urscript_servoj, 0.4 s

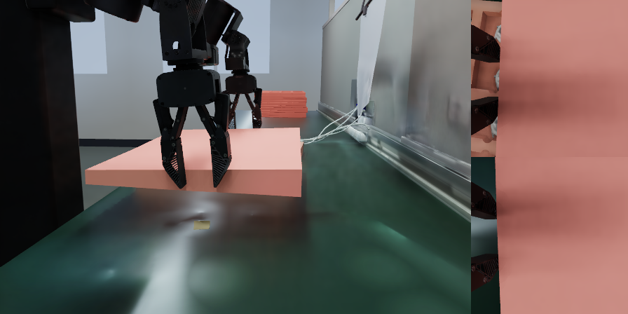R joints 26 -39 22 -120 56 36 64, 202 -271 95, 8 2 -100, 100 -6 8, 47. L joints 11 53 -39 -120 -41 43 -57, 229 261 94, 8 -5 -100, -100 3 -8, 47. Camera 314 -853 239, -10 98 -18, 100 10 0
servoj([0.4547, -0.6890, 0.3816, -2.0879, 0.9773, 0.6265, 1.1244]) # right
rq_move(139) # right
servoj([0.1947, 0.9199, -0.6739, -2.0967, -0.7172, 0.7591, -0.9866]) # left
rq_move(138) # left

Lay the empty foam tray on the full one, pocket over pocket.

servoj([0.3836, -0.5681, 0.5354, -2.0990, 1.1210, 0.7162, 1.1992]) # right
rq_move(140) # right
servoj([0.2551, 1.0350, -0.5601, -2.0543, -0.5663, 0.6041, -0.9039]) # left
rq_move(139) # left
